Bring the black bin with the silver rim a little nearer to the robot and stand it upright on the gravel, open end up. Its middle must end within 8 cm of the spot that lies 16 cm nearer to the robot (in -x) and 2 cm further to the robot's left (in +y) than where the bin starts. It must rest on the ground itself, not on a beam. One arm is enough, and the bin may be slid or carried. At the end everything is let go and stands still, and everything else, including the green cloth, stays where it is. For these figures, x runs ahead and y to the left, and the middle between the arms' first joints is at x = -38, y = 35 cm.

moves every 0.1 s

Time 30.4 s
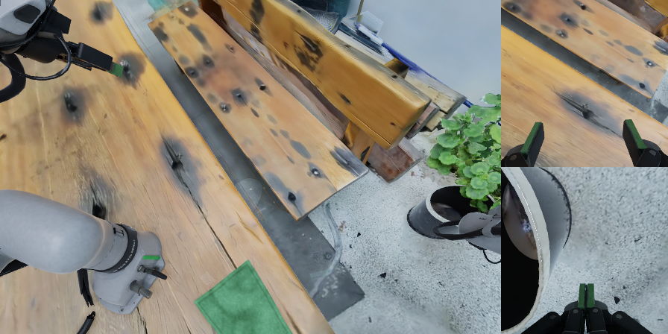C560 R660788301496600498503498400005e637626251 L404585364518590541591501458091e360540223

R504498500502495500495
R503498501502496500514
R502498502502496499500
R501498502502497499500
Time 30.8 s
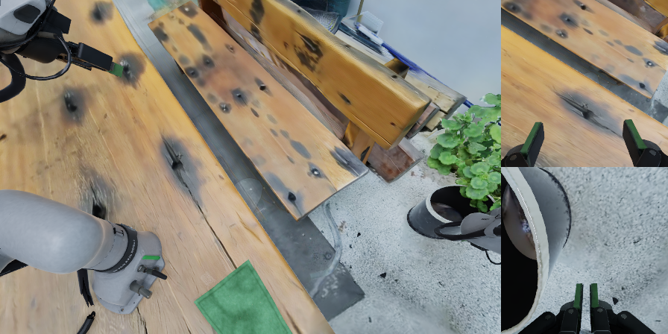C560 R661788300496600498504498400012e638626251 L404585364518590541591501458091e360540223

R501498502502497499492
R501498502501498499486
R501499501501498500488
hold
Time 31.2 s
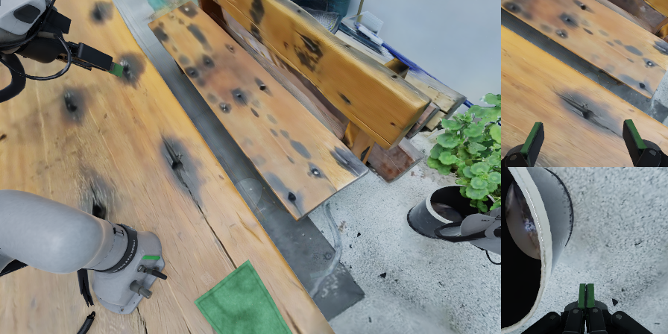C560 R661788301496600499507499400004e638626251 L404585364518590541591501458091e360540223

hold
hold
hold
hold
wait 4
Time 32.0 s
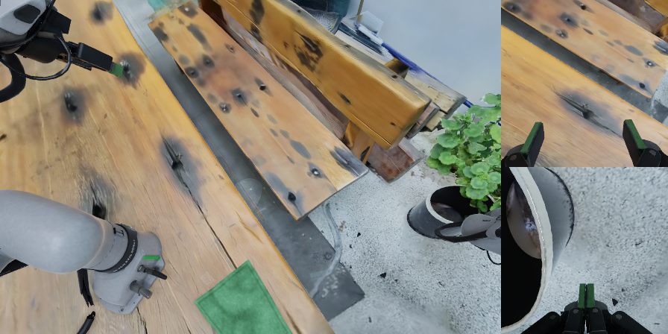C560 R661787301496600499508500400004e639626251 L404585364518590541591501458091e360540223

R496496500500506500522
R493492499499511500522
R488491504499515499540
R485491509498518499533
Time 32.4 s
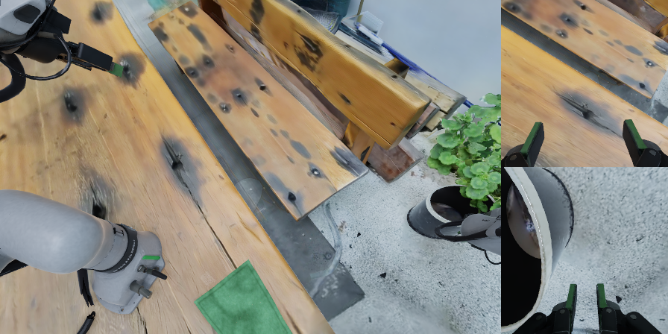C560 R659786302496600500501500400032e638624252 L404585364518590541591501458091e360540223

R484493514498518499533
R486496515498516499523
R490498513498513499513
R494500510497511499500
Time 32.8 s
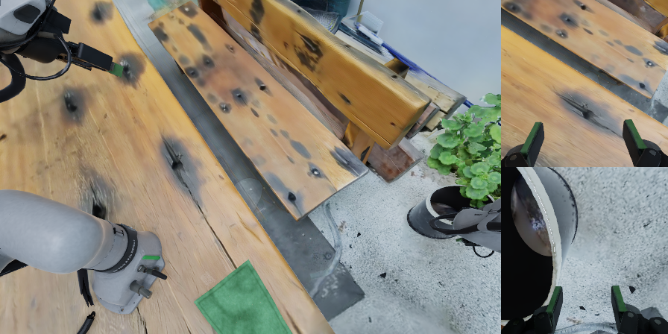C560 R655785306495600501489500401060e635623254 L404585364518590541591501458091e360540223

R498501508497510499500
R500503508497508499500
R501505508497507498500
R502507509497506498500
